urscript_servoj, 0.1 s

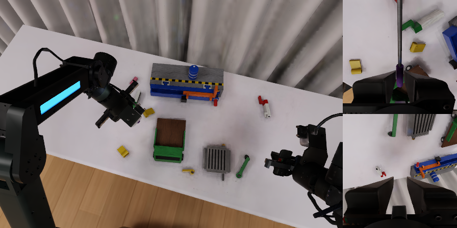R joints -9 76 48 -32 -19 -2, 325 -235 194, 51 27 -81, -6 96 28, 21. L joints -1 123 85 -51 23 123, 398 187 91, 0 -39 -92, 84 -50 21, 12. Camera 149 6 763, 38 7 -92, 20 -98 0
servoj([-0.1511, 1.3284, 0.8421, -0.5579, -0.3313, -0.0305]) # right
rq_move(191) # right
servoj([-0.0129, 2.1503, 1.4860, -0.8923, 0.3940, 2.1466]) # left
rq_move(218) # left

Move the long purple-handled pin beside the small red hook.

servoj([-0.2165, 1.1674, 0.6798, -0.3724, -0.1831, -0.0536]) # right
rq_move(188) # right
servoj([0.0539, 2.2874, 1.6187, -1.0607, 0.2369, 2.2390]) # left
rq_move(255) # left
